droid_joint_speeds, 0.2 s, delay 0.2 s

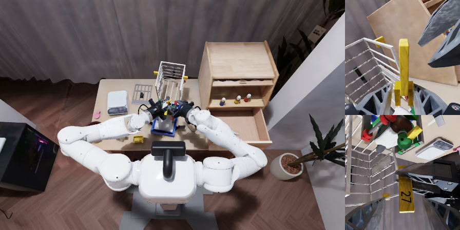R joints -62 -38 55 -135 -98 -46 32, 427 -21 307, 69 57 -46, -62 78 4, 49. L joints 15 -29 13 -122 -53 2 19, 462 12 253, 69 -69 -24, -72 -59 -36, 22. Camera -173 -10 1274, 48 -1 -88, 1 -100 1

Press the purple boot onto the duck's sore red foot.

[0.16, 0.01, 0.05, 0.26, 1.61, 0.09, 1.29, 0.43, -0.44, 0.58, 0.04, -0.12, 1.03, -0.02, -0.84, 1.00]
